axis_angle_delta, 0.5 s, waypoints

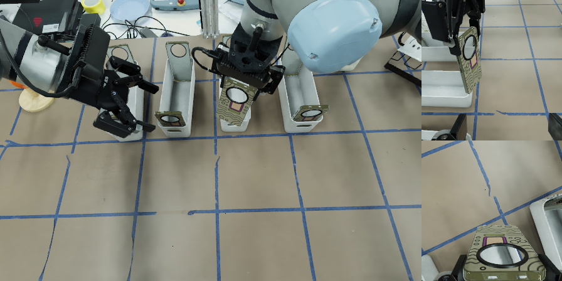R 547 -64 257, -1 16 -99, 39 91 15, 78. L 477 112 302, 0 -71 -71, -100 -1 1, 88. Camera 224 -14 693, 42 4 -91, -2 -100 -5

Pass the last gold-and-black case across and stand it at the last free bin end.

right position: 2.5 -0.2 -0.2; rotation: -0.43 -0.40 0.81 25.6; gripper: 3.8
left position: -0.1 0.1 0.1; rotation: 0.93 -0.34 0.14 0.2
